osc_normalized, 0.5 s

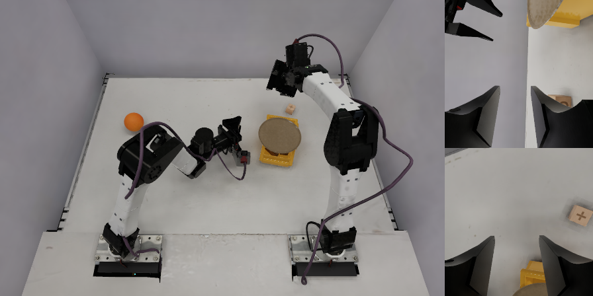R 551 -188 144, 67 11 -74, -16 -95 -28, 55. L 417 -46 108, 57 -82 -9, -20 -3 -98, 41. Camera -115 15 870, 49 0 -87, 0 -100 0

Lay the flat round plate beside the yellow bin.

[0.000, 0.000, 0.000, 0.000, 0.000, 0.000, -0.21, -0.062, -0.113, -0.126, 0.068, -0.119, -0.104, 0.13]
